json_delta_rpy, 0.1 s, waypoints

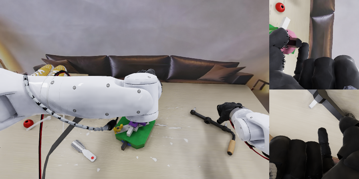R 517 -442 69, 13 17 -98, -80 59 0, 28, tips -44 -128 196, -23 -159 196, -42 -128 96, -29 -131 86, -8 -124 83. L 491 -6 294, 28 55 -78, 89 -45 0, 30, tips -17 134 200, -11 167 186, -28 134 93, -16 135 89, 2 128 78. Camera 83 -17 686, 72 1 -69, 1 -100 -1

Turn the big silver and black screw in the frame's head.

{"right": {"position": {"x": 0.4, "y": 0.3, "z": -0.2}, "rotation": {"roll": 0.0, "pitch": 0.0, "yaw": 0.1}, "grip": 0.33, "thumb": {"thumb_x": 1.0, "thumb_y": -0.8, "thumb_z": -0.3}, "index": {"index_x": 0.6, "index_y": 0.9, "index_z": -0.6}, "ring": {"ring_x": -0.1, "ring_y": -0.1, "ring_z": -0.1}}, "left": {"position": {"x": -0.3, "y": -0.8, "z": 0.0}, "rotation": {"roll": 0.0, "pitch": 0.1, "yaw": -0.2}, "grip": 0.00, "thumb": {"thumb_x": 8.3, "thumb_y": 8.6, "thumb_z": -4.1}, "index": {"index_x": 3.9, "index_y": -8.3, "index_z": -5.1}, "middle": {"middle_x": -0.2, "middle_y": 0.2, "middle_z": -0.1}, "ring": {"ring_x": -0.1, "ring_y": 0.1, "ring_z": -0.1}}}
